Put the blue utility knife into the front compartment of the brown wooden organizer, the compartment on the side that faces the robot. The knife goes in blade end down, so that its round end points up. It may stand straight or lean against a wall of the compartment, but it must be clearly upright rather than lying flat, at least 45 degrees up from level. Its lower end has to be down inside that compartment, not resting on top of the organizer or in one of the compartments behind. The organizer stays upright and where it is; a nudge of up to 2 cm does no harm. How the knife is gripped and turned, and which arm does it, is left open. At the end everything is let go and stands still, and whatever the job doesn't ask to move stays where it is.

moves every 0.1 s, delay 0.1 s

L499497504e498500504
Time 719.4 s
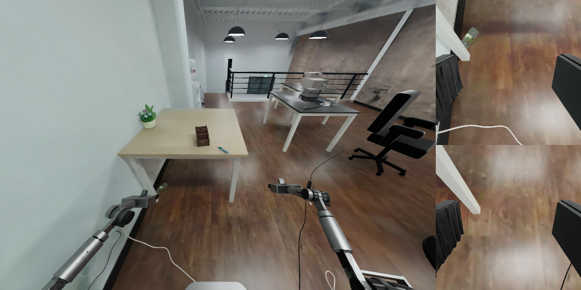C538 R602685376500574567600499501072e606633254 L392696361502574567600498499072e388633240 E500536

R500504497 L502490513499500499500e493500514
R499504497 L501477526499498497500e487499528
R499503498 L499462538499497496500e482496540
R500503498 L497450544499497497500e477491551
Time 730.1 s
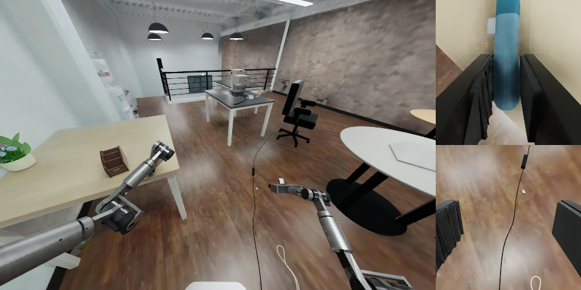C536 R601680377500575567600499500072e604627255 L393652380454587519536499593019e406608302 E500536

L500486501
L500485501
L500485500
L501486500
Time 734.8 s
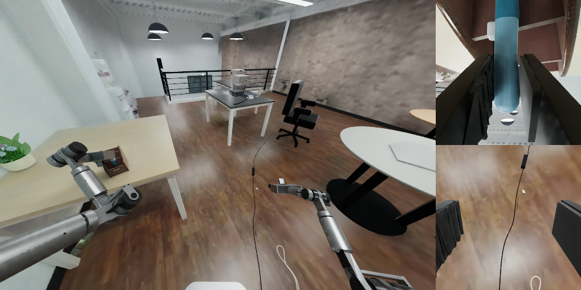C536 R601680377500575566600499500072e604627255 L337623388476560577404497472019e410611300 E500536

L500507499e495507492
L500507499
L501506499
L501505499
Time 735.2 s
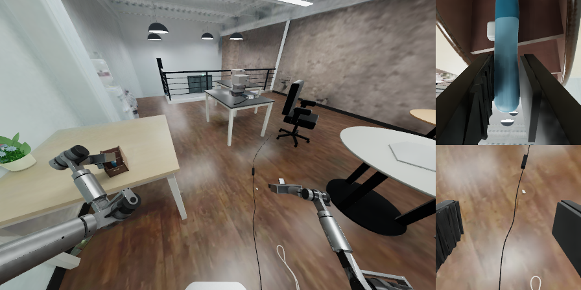C536 R601680377500575566600499500072e604627255 L337626388476560576404497472019e410613297 E500536

L500504500
L500504500
L501504499
L501504499
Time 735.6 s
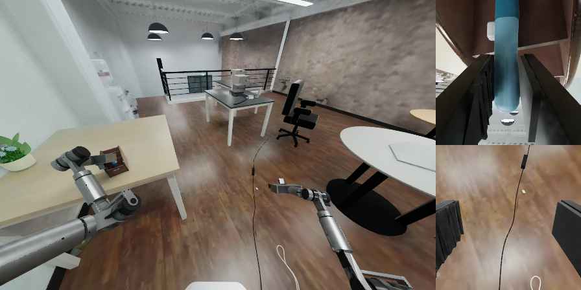C536 R601680377500575566600499500072e604627255 L338628388476560577404497472019e410614296 E500536

L500503500
L500503500
L500503499e497504495
L500503499e496504495
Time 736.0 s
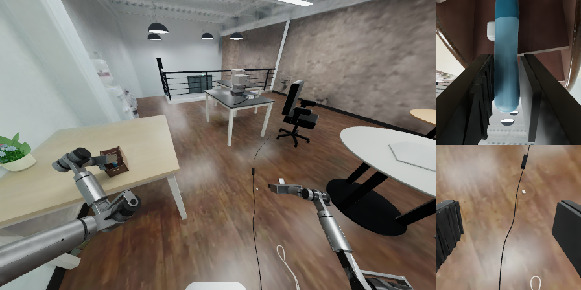C536 R601680377500575566600499500072e604627255 L338629388476560576404498472019e410615296 E500536

L500504499
L501504500
L501504500
L500504499
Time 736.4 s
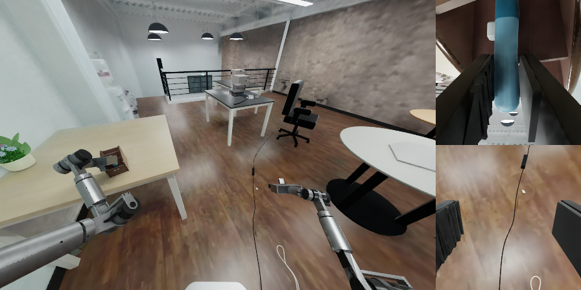C536 R601680377500575566600499500072e604627255 L338631387476560576404497472019e410616294 E500536

L500502499
hold
hold
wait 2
L500500501500501500516
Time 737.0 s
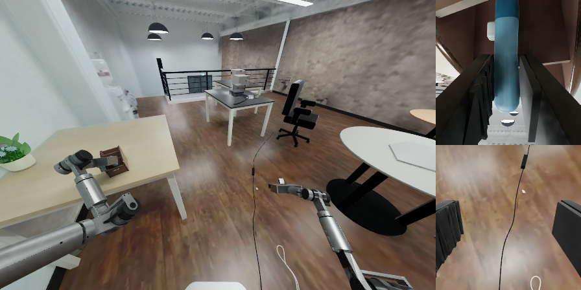C536 R601680377500575566600499500072e604627255 L338631387476560576404497472019e410616294 E500536

L500500500500501500516
L500500500500500500508
hold
hold
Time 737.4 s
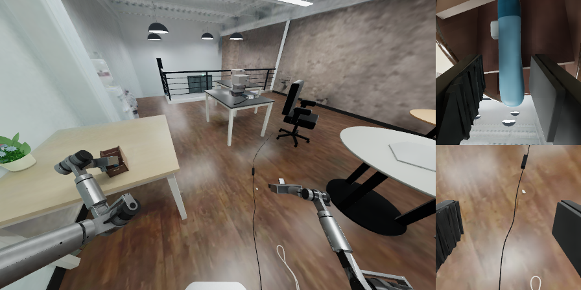C536 R601680377500575566600499500072e604627255 L339632388477560577404498473035e410616293 E500536

hold
L500497498
L501493496
L502490495
L502488495
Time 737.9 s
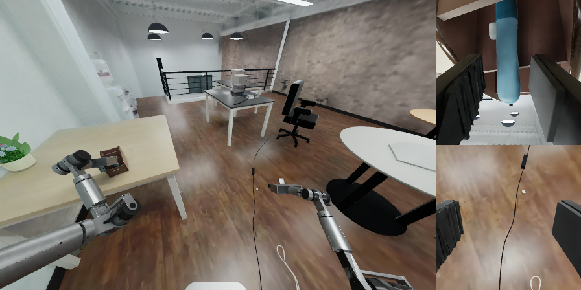C536 R601680377500575566600499500072e604627255 L338631386477560576404498473035e410616294 E500536

L502487495
L502487495
L502488494500500501515
L502488494500500500515
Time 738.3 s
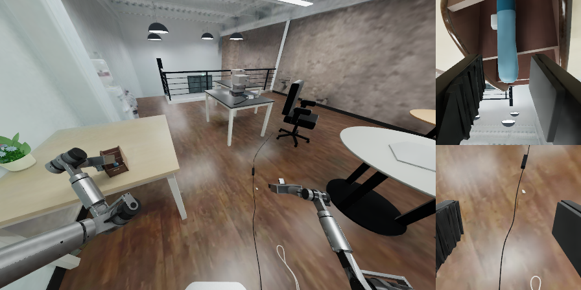C536 R601680377500575566600499500072e604627255 L339626383477560576404497473040e410615294 E500536

L502488495500500500517
L501487495500500500513
L501487494500500500512
L501487494501500500509e505494507
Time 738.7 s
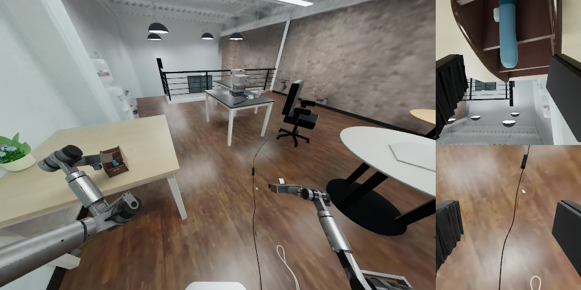C536 R601680377500575566600499500072e604627255 L340621381477561576404497473065e410614296 E500536

L502487495e506493508
L503486496
L501493497
L500498499
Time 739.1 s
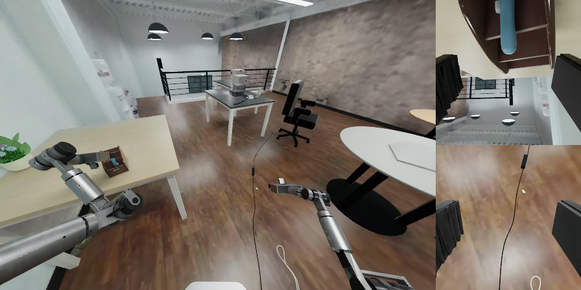C536 R601680377500575566600499500072e604627255 L341616378477560576404498473071e411612298 E500536

hold
hold
hold
hold
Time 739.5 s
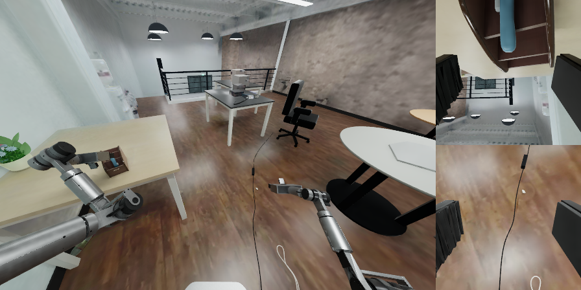C536 R601680377500575566600499500072e604627255 L341616378477560576404498473071e411612298 E500536

hold
hold
hold
hold
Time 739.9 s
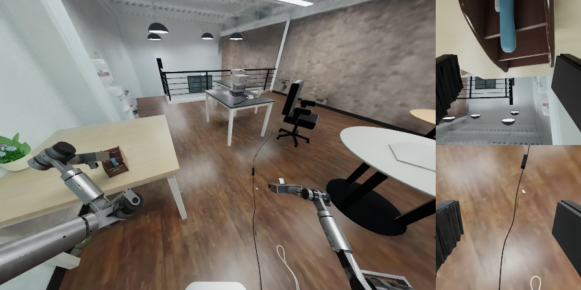C536 R601680377500575566600499500072e604627255 L341616378477560576404498473071e411612298 E500536

hold
hold
hold
hold
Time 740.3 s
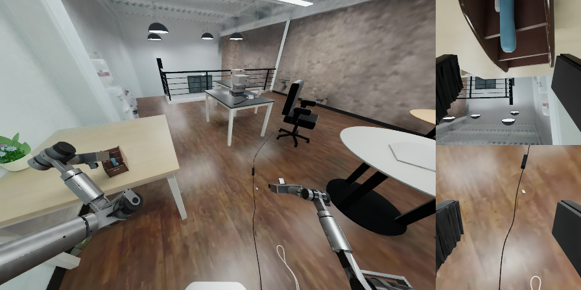C536 R601680377500575566600499500072e604627255 L341616378477560576404498473071e411612298 E500536

done
